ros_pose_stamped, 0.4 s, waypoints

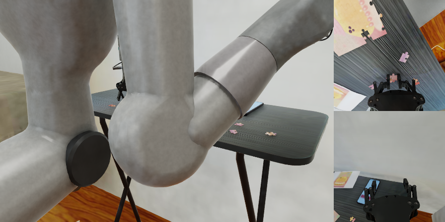R 459 -315 232, 92 28 -26, 29 -96 -2, 70. L 351 146 18, 10 5 -99, -80 59 -5, 18. Camera -292 -451 238, 78 56 -28, 58 -82 0
right_pose: {position: {x: 0.4586, y: -0.3145, z: 0.2321}, orientation: {x: -0.786, y: -0.108, z: -0.601, w: 0.097}}
right_gripper: {position: 0.0704}
left_pose: {position: {x: 0.3512, y: 0.1458, z: 0.0182}, orientation: {x: -0.452, y: 0.890, z: -0.001, w: 0.055}}
left_gripper: {position: 0.0183}

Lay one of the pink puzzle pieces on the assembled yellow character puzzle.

left_pose: {position: {x: 0.3452, y: 0.0453, z: 0.0342}, orientation: {x: -0.411, y: 0.911, z: 0.000, w: 0.024}}
left_gripper: {position: 0.0117}
